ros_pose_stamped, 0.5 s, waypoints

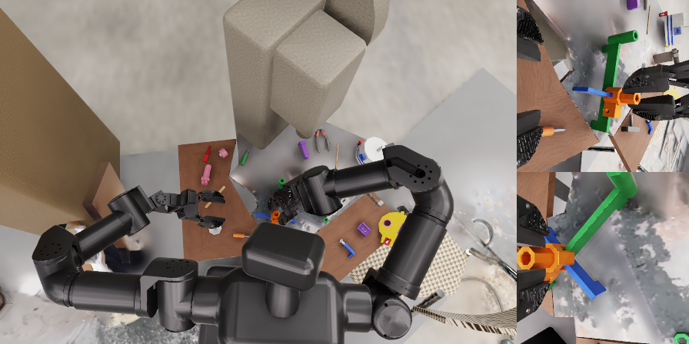R 281 -3 95, -15 20 -97, -79 -62 0, 24. L 285 185 86, 7 -82 -57, -100 -9 1, 55. Camera 20 58 1302, 32 1 -95, 6 -100 1
right_pose: {position: {x: 0.2814, y: -0.0029, z: 0.0948}, orientation: {x: -0.892, y: 0.434, z: 0.112, w: 0.057}}
right_gripper: {position: 0.0239}
left_pose: {position: {x: 0.2851, y: 0.1851, z: 0.0860}, orientation: {x: 0.656, y: -0.597, z: 0.338, w: 0.314}}
left_gripper: {position: 0.0545}

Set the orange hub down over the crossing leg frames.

right_pose: {position: {x: 0.2815, y: -0.0028, z: 0.0813}, orientation: {x: -0.892, y: 0.434, z: 0.111, w: 0.058}}
right_gripper: {position: 0.0000}
left_pose: {position: {x: 0.2849, y: 0.1849, z: 0.0858}, orientation: {x: 0.656, y: -0.597, z: 0.338, w: 0.314}}
left_gripper: {position: 0.0548}
